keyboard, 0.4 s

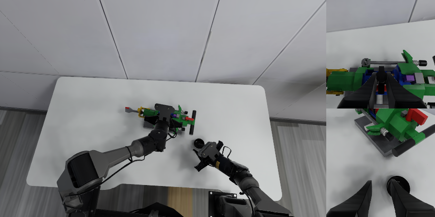R 156 871 159, -51 67 53, 72 0 69, 29. L 5 819 308, 12 70 71, 98 3 -20, 16. Camera 958, -1 92 38, 100 1 0

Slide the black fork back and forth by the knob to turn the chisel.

L> d2 s1 x16
